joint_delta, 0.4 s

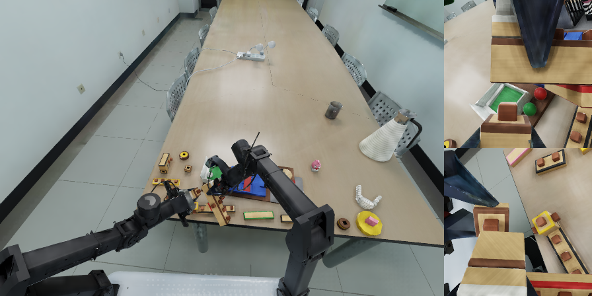R joints 24 104 95 -66 -45 -22, 297 -38 189, -15 72 -68, 73 -38 -57, 31. L joints -41 73 33 27 4 38, 293 32 172, 67 -69 -25, -68 -46 -57, 31. Camera -64 -69 820, 67 0 -74, 2 -100 2

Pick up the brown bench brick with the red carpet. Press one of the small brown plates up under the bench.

R507499501497479514469 L498499500506501498469
